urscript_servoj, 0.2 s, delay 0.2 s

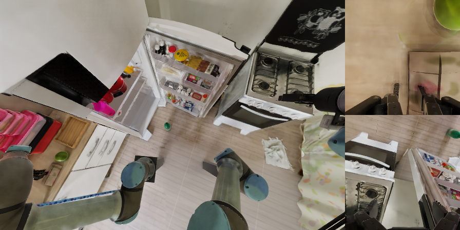R joints 44 -126 111 -96 -71 -40, 376 -373 410, 46 0 -89, 3 100 2, 87. L joints 176 -52 86 -125 -90 -82, -87 1001 22, 0 1 -100, -19 -98 -1, 31. Camera 126 82 850, 31 7 -95, 9 -100 -4
servoj([0.7662, -2.1976, 1.9423, -1.6741, -1.2387, -0.6937]) # right
rq_move(2) # right
servoj([3.0729, -0.9100, 1.5015, -2.1869, -1.5742, -1.4321]) # left
rq_move(164) # left

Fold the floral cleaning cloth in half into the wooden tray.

servoj([3.0734, -0.9103, 1.5078, -2.1802, -1.5763, -1.4322]) # left
rq_move(254) # left
